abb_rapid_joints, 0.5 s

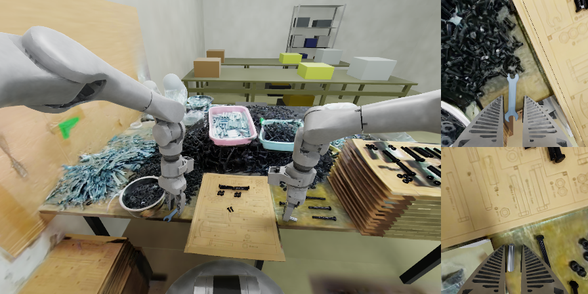R joints 27 -50 -119 -107 61 -64 24, 314 -235 17, 0 0 -100, 92 -38 0, 31. L joints -35 17 143 -71 -129 60 2, 340 198 16, -11 6 -99, -54 -84 1, 38. Base. Camera -116 23 614, 83 -1 -55, -1 -100 0
T_ROB_R: MoveAbsJ [26.6,-49.8,-118.7,-106.5,60.5,-63.8,24.2], vmax, fine, tool0;
T_ROB_R: g_MoveTo 30.9;
T_ROB_L: MoveAbsJ [-35.1,17.1,143.1,-70.7,-129.1,60.1,1.8], vmax, fine, tool0;
T_ROB_L: g_MoveTo 38.3;
Set_base [0.0,0.0,0.0];

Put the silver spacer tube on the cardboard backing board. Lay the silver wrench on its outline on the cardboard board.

T_ROB_R: g_MoveTo 32.5;
T_ROB_L: MoveAbsJ [-34.6,17.1,143.6,-70.4,-127.6,61.0,0.7], vmax, fine, tool0;
T_ROB_L: g_MoveTo 39.4;
Set_base [0.0,0.0,-1.6];
